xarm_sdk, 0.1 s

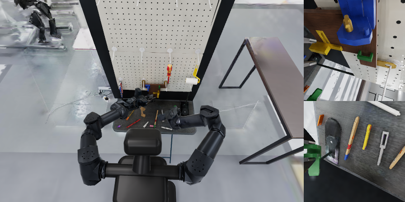R 531 -229 209, 56 -25 -79, 81 36 47, 21. L 623 -36 260, 51 -82 -24, -81 -56 17, 31. Camera -149 -43 1369, 55 1 -83, 3 -100 1
right.set_servo_cartesian([530.9, -229.0, 208.7, 149.4, 23.9, 100.6])
right.set_gripper_position(165)
left.set_servo_cartesian([623.1, -36.0, 260.4, 144.7, -72.6, -21.3])
left.set_gripper_position(248)

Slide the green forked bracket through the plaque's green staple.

right.set_servo_cartesian([543.3, -217.6, 229.3, 147.2, 31.4, 106.1])
right.set_gripper_position(0)
left.set_servo_cartesian([621.9, -38.1, 260.7, 144.6, -72.5, -21.6])
left.set_gripper_position(239)
